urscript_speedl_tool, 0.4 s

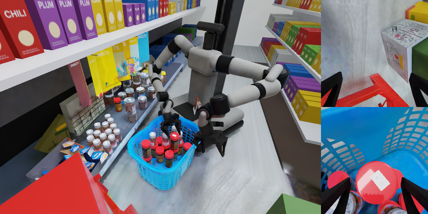R 81 671 691, 32 62 -72, -91 -2 -42, 68. L 222 551 464, 30 88 -36, 66 -47 -59, 89. Camera 761, 0 56 83, 100 0 0

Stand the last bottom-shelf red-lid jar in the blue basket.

speedl(in_tool([-0.012, -0.004, -0.103, 0.28, -0.20, -0.58]), a=5) # right
rq_move(60) # right
speedl(in_tool([0.000, 0.000, 0.000, 0.00, 0.00, 0.00]), a=5) # left
rq_move(2) # left
